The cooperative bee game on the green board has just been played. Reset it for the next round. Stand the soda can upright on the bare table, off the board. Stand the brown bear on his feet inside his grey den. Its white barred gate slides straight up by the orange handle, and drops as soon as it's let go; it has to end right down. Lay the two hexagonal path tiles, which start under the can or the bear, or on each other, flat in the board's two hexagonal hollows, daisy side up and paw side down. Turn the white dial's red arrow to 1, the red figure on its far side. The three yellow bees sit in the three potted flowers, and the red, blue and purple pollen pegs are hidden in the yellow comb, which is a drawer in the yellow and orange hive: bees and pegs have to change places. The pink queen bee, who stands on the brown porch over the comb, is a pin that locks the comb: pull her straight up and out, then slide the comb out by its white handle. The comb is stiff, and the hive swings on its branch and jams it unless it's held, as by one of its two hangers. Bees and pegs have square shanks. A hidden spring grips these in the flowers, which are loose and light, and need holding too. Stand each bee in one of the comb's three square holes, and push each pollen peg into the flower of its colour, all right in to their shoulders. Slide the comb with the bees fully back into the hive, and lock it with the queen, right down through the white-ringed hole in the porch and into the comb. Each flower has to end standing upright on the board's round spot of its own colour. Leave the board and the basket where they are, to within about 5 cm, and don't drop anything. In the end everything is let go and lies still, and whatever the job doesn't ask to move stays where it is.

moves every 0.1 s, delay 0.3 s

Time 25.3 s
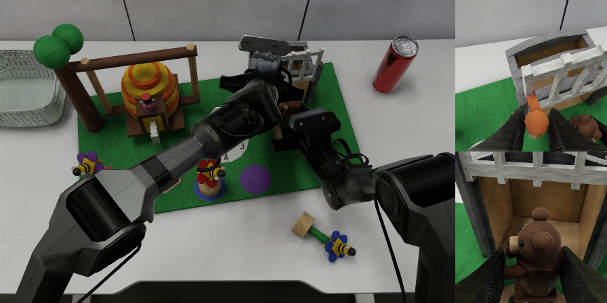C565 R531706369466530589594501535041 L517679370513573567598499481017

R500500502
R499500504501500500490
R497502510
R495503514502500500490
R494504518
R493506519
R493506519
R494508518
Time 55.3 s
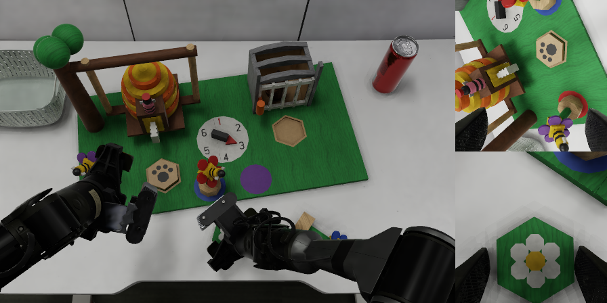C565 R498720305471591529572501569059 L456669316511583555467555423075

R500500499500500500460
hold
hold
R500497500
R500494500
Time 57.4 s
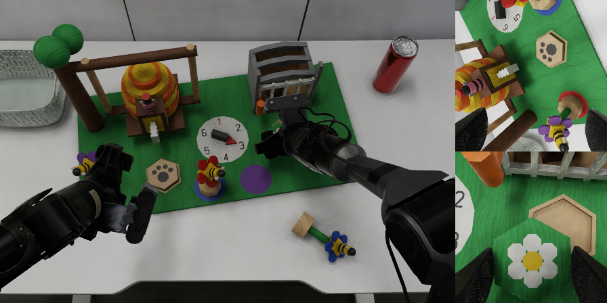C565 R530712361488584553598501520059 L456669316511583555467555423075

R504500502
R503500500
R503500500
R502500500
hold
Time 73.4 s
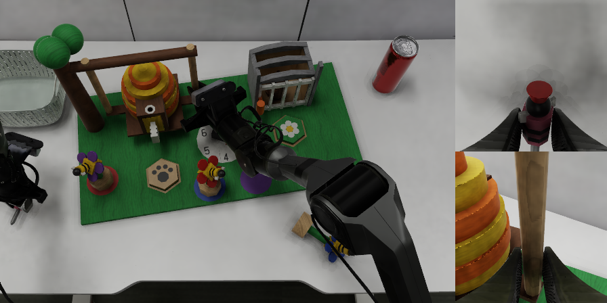C565 R481699379447527580583500555015 L395717320493597478595500469021

L502508490496500499490
L502507490496500499490
L502507490496500499490
L502506490496500499490
L502506489496500499490
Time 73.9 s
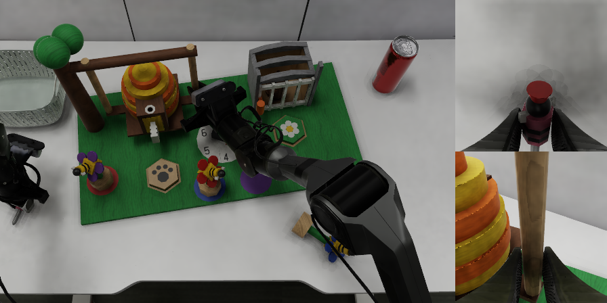C565 R481699379447527580583500555015 L395719321492597479595501469021

L502505491496500499490
L501503494
L500502497
L500500498
L500500498
hold
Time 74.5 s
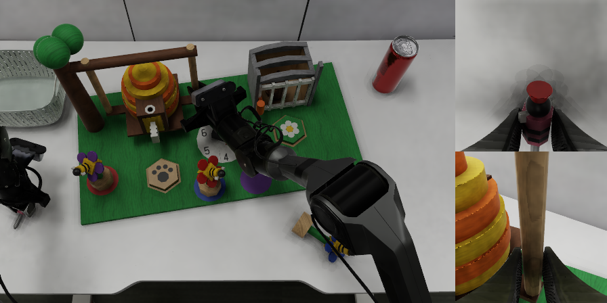C565 R481699379447527580583500555015 L395721319493597476595500469021

hold
hold
hold
hold
L500500500500500500514
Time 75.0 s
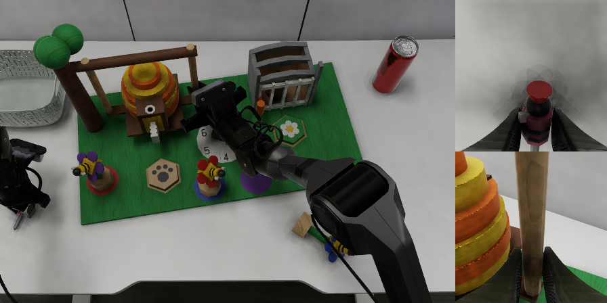C565 R481699379447527580583500555015 L395721319493597475595499469021

L500500500500500500514
L500500500500500500511
hold
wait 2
L500495500
L500491500
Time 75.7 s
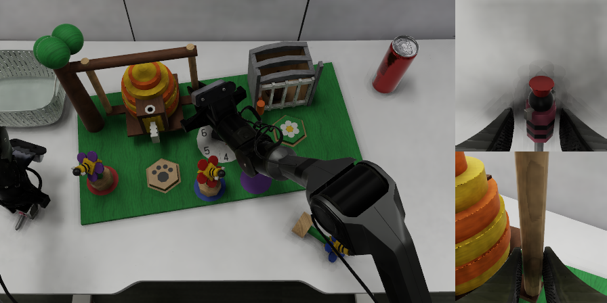C565 R481699379447527580583500555015 L395721319493597475595499469034

L501480501
L502470503502499501500
L514460505506499500500
L526455506508498500500
L545452505512497499500
L559452501515495497500
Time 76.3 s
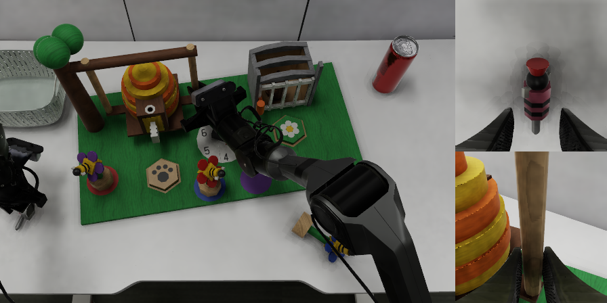C565 R481699379447527580583500555015 L396713317492596474595500469034

L567453498518493496500
L569454497519491496500
L569457504522488496500
L568460510523485495500
L565469526524481495500
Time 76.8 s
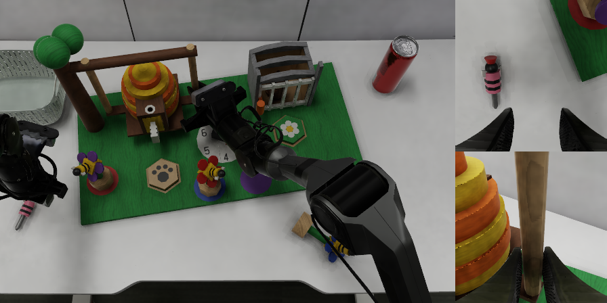C565 R481699379447527580583500555015 L417694318494600495596504474034

L562475540525479495500
L559486556524480495500
L557498563522481495500
L554511562518485495500
L551518559516488495500
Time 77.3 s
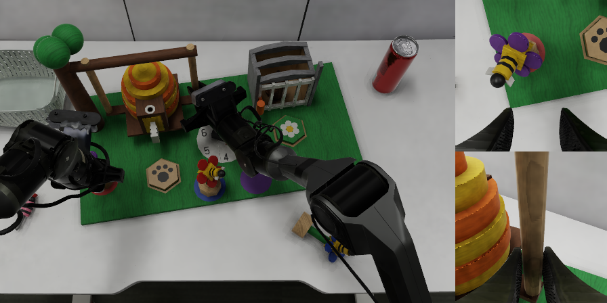C565 R481699379447527580583500555015 L443683326495597522600505498034

L541517546512492495500
L532513534509495496500
L521505521506497496500
L514498512505499497500
L510495507504500497500
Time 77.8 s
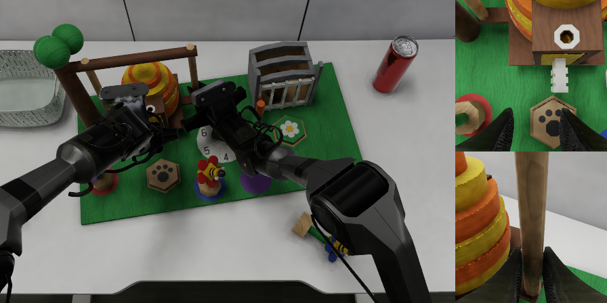C565 R481699379447527580583500555015 L459691344492593536599503515034

L509494506503501497500
L509494506503501497500
L508494506503501497500
L507496504502501498500
L505498502
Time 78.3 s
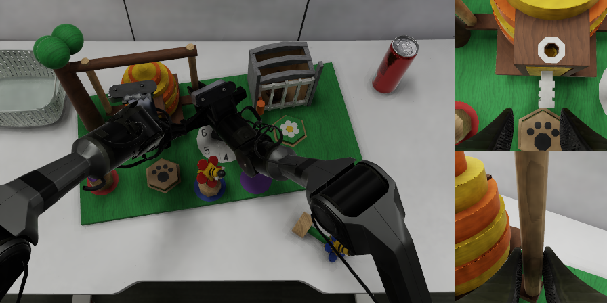C565 R481699379447527580583500555015 L462693347492592539598501518034

L503499501
hold
hold
hold
L499503501
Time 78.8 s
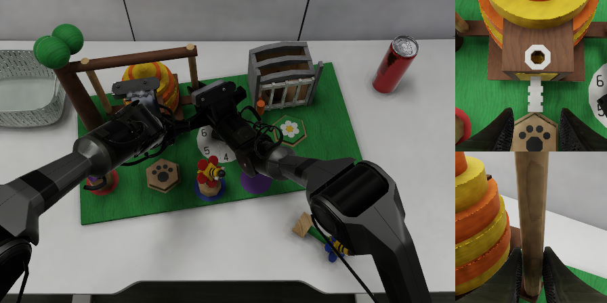C565 R481699379447527580583500555015 L463692348494591540599499517034

L499506502
L498512506
L497518508
L496522510
L495523510
L494519508
L494515506
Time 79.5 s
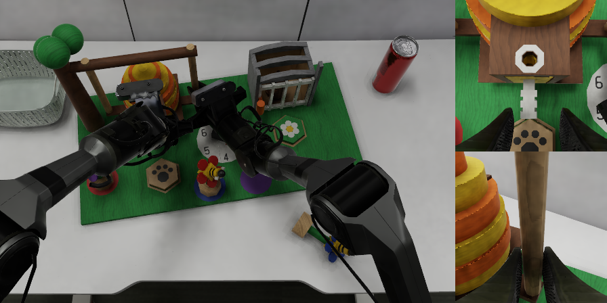C565 R481699379447527580583500555015 L465697350495591540599498516034

L495509503
L495505501
L495502499
L495502499
L495502499
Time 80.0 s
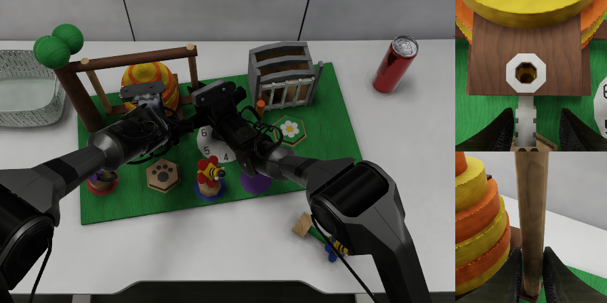C565 R481699379447527580583500555015 L464702353495591540599498516034

L495502499
L495502499
L497501499
L498500499500500499465
L499500499500501499465
L500499500500501500481
L502499500500500499487
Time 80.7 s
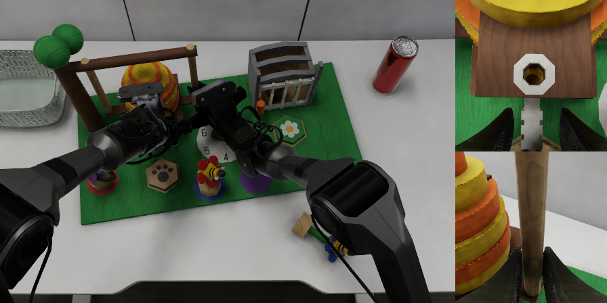C565 R481699379447527580583500555015 L463702353494591540599499516019

L502499500500500499487
L502499501500500499487
L502499498
L502499496
L503499491
L503500486
L504500478
L505501471
L506501465
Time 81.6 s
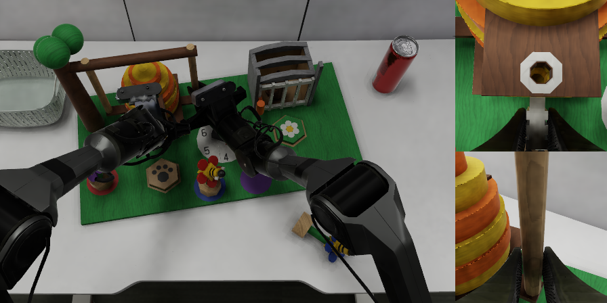C565 R481699379447527580583500555015 L463702352495591541599498516014

L507501462
L507501460
L508501460
L508501460
L507501461
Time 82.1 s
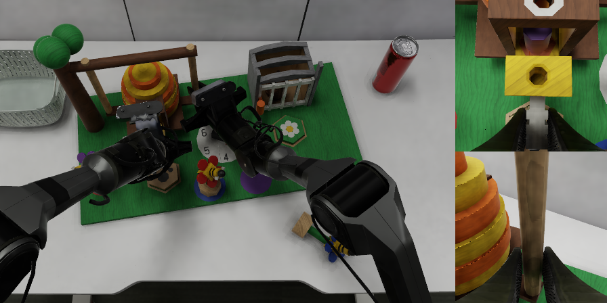C565 R482699379447527580583501555015 L464702340495591541599498517014

L506500464
L505500467499500502490
L504499470
L504499472
L503499474
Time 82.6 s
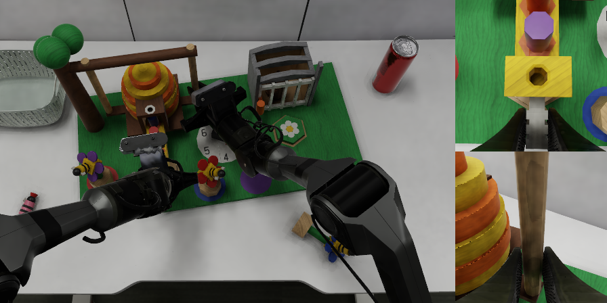C565 R482699379447527580583501555015 L467703325495592540598497518014

L502497477
L499496484
L498496489
R500500500500500500526 L495490492503505501490
R500500501500500500526 L493485493504511501490
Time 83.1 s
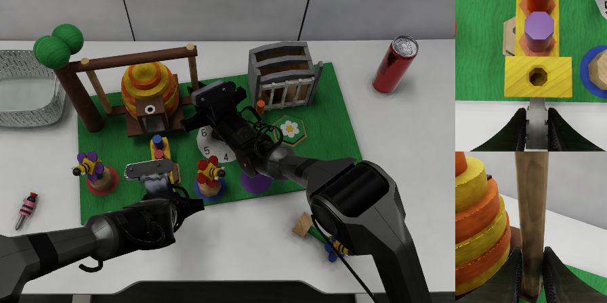C565 R482699379447527580583501555015 L470704314496592539599497517014

R500500500500500500519 L488481485504523502490
R499500500 L486480477503534503490
R502499496 L486489468499542504490
R506498492 L487499462495545505490
R512496483 L492508461493544504490
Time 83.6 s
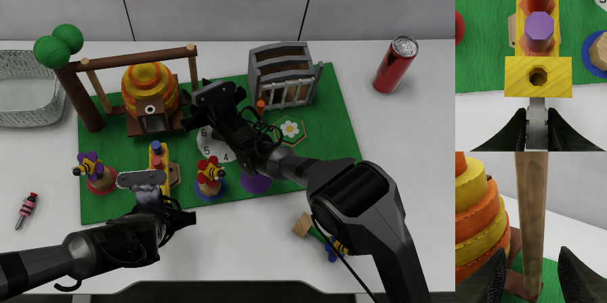C565 R482699379447527580583501555040 L466699309503591541600498497014

R517494476 L497511463492543502490
R516493477 L505510470494541499490
R512494480 L511507475496540496490
R507497487 L517505484499537494490
R503498492 L520504492502536492490
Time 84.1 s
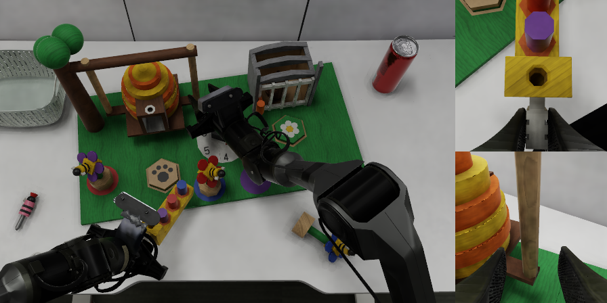C565 R486697373447527581584500555040 L461702293518596523580499440014

R500500495 L523504501505535492490
R499500496 L524507508507534494490
R499500496 L526512515507534496490
R499500496 L529514522507534496490
R500501496 L527513522506528497490
